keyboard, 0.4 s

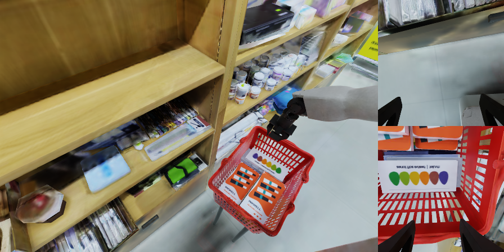R 395 698 520, -11 99 -1, -75 -8 66, 50. L -292 921 -40, -33 87 37, 86 12 49, 83. Base. Head -34 50. Camera 372, 0 77 64, 100 0 0

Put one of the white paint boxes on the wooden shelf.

R> d71 f51 s54 k8 l10 x18 L> x1
